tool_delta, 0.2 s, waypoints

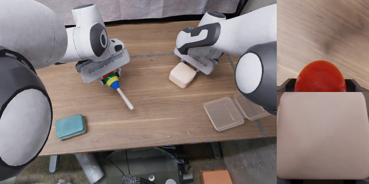R 260 708 533, -12 98 -14, -73 1 68, 54. L -108 607 402, 19 94 -29, 82 1 57, 56. Camera 736, 1 87 49, 100 -1 0

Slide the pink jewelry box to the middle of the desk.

R542494508497500518501 L519484492490500477492
